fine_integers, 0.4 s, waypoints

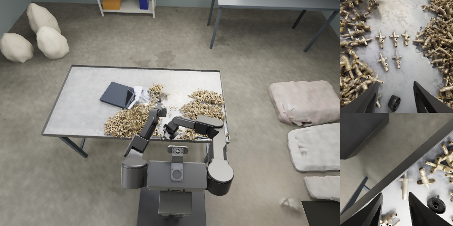R 382 53 64, -2 16 -99, 63 76 12, 36. L 556 107 137, 55 -31 -77, -17 -95 26, 49. Camera -194 29 1373, 52 2 -86, 5 -100 1
38195,5257,6391,-10289,-28850,-2277,3601,55565,10720,13658,26994,-1152,8650,4942

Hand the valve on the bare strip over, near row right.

40211,5756,6303,-10579,-29017,-2301,3654,53921,12738,14740,25721,-1047,8559,5056
